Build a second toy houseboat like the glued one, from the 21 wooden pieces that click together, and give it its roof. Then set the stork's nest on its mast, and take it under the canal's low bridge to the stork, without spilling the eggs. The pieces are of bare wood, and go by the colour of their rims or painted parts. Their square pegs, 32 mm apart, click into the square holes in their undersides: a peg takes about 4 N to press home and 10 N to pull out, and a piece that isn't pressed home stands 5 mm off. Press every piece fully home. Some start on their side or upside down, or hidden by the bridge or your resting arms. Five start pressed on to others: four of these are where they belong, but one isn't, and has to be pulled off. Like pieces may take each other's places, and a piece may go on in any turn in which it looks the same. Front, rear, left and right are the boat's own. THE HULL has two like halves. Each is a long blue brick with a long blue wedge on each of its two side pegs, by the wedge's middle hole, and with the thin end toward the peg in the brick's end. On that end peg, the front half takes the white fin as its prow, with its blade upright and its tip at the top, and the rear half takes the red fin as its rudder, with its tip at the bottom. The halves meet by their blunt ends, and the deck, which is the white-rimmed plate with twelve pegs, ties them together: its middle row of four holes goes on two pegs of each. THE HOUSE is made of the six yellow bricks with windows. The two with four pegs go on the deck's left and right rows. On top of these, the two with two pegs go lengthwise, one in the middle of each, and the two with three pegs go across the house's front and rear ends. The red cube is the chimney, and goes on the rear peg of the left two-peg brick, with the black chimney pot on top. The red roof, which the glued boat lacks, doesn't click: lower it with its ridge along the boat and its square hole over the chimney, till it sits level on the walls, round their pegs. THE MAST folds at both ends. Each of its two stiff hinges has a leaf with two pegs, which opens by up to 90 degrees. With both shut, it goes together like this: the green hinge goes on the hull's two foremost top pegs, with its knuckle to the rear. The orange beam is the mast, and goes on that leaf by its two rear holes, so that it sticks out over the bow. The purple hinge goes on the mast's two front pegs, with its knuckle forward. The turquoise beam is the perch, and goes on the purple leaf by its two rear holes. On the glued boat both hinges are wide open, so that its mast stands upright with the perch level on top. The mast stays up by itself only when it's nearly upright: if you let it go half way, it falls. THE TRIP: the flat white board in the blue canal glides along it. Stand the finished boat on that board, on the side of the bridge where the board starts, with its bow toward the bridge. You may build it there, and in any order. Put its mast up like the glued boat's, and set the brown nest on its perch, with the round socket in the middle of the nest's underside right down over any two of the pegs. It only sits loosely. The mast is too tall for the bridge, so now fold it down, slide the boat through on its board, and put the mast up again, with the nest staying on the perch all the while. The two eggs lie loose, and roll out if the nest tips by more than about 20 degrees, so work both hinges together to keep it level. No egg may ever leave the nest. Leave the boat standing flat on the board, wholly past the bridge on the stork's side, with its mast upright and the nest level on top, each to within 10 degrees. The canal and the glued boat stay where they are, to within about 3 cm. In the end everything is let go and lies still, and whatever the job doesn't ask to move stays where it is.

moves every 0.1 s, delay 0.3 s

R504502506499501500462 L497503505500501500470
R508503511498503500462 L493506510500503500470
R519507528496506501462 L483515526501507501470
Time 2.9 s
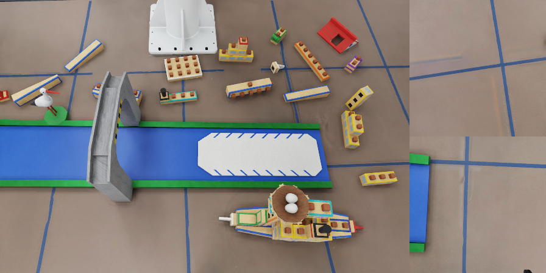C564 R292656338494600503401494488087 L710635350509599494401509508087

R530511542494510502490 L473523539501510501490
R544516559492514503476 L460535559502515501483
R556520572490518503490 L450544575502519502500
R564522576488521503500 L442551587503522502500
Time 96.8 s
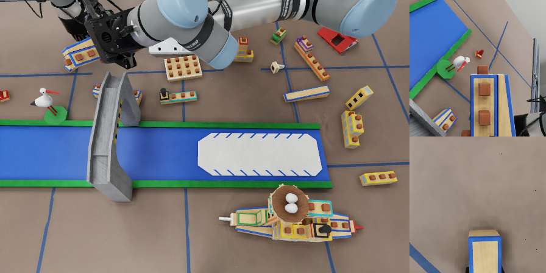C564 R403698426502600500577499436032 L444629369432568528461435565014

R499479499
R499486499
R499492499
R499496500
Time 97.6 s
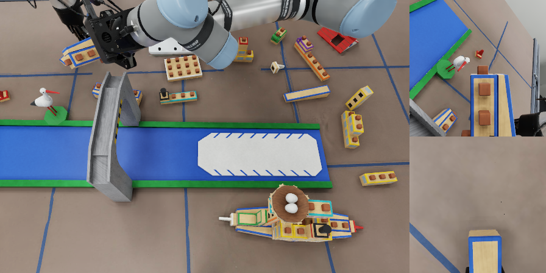C564 R403688426502600500577499436032 L444629369432568528461435565014

hold
R501493497 L504495499499500501490
R503487494500501501490 L509489499498499502490
R508468486502503502490 L525476498492499503490
R513451479503505503490 L542465497485498505490
R520427469505507504490 L557474500472501500490
R526408462506509505490 L567486504459502495490
R528398457506510506490 L570506508450504488490
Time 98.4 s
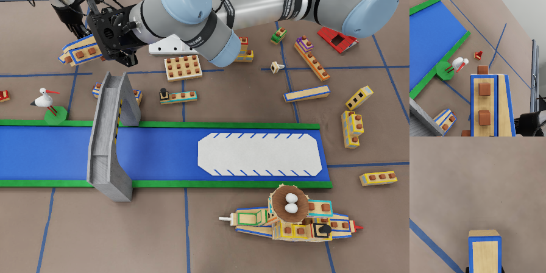C564 R403685425500600500576500435032 L446626369431568526462436567014

R529392455506510506490 L571522513444505482490
R527393456506510505490 L569532515442506478490
R526396458506509505490 L566537515442506476490
R525401460506509505490 L558548516443508474490
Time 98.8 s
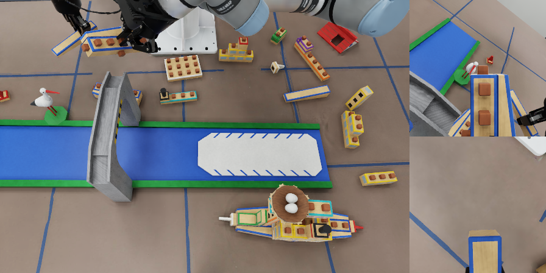C564 R409666416496600504571506430032 L460622369433574505461459583014

R525406461506509505490 L550557517444509473490
R529412460507511506490 L536567518449510472490
R533416458508512506490 L525573519454510472490
R545423451511516509490 L515564517464509476490
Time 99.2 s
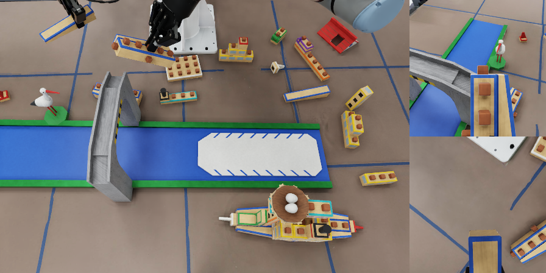C564 R416641406491599510565513425032 L474632373447580470463509592014

R556427443513520511490 L509554514473507480490
R571439435516525514490 L505537510483505487490
R583449429518529516490 L503523507490503492490
R591466427520532518490 L502513504495502496490
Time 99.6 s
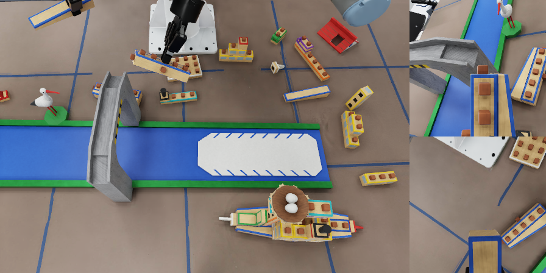C564 R424622396487598517556522420032 L481648377461573444477551583014

R596479427521533519490 L502507502497501498490
R597502432522534520490 L501504501
R598520437522534520490 L501502501
R594548450521533519490 L501502501
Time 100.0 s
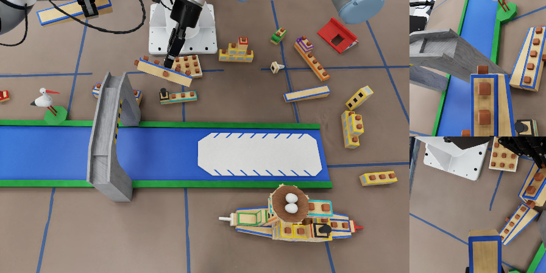C564 R442611380479592535534540415032 L482655379466570437484561577014

R589571462520531518490
R580590476517528517490
R573604488516525515490
R558600501513520512490
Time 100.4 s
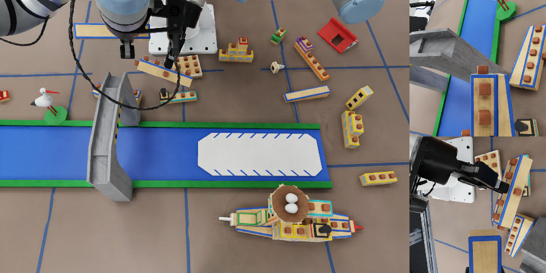C564 R468617364478578559498560420032 L482655379466569437485562577014

R546594511511517510490
R530573518507511507490
R517554521504507504490
R509534517502504502490
